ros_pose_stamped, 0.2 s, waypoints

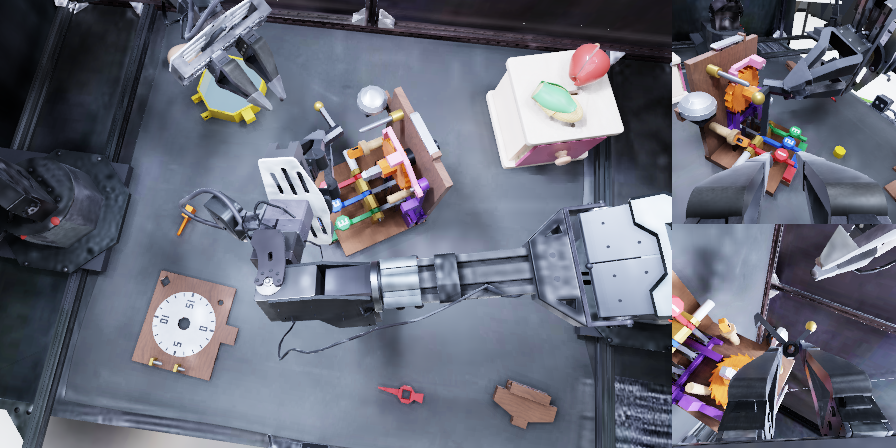R 95 38 204, 92 -4 -39, 38 27 88, 15. L 154 113 199, -56 -74 -38, -83 54 15, 17. Camera -128 -18 718, 23 4 -97, 13 -99 -1
right_pose: {position: {x: 0.0947, y: 0.0379, z: 0.2036}, orientation: {x: 0.512, y: 0.657, z: 0.323, w: 0.449}}
right_gripper: {position: 0.0155}
left_pose: {position: {x: 0.1542, y: 0.1125, z: 0.1988}, orientation: {x: 0.432, y: -0.710, z: 0.206, w: 0.516}}
left_gripper: {position: 0.0172}

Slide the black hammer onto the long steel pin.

right_pose: {position: {x: 0.0982, y: 0.0337, z: 0.1917}, orientation: {x: 0.538, y: 0.633, z: 0.267, w: 0.489}}
right_gripper: {position: 0.0000}
left_pose: {position: {x: 0.1572, y: 0.1142, z: 0.2028}, orientation: {x: 0.434, y: -0.709, z: 0.213, w: 0.513}}
left_gripper: {position: 0.0182}
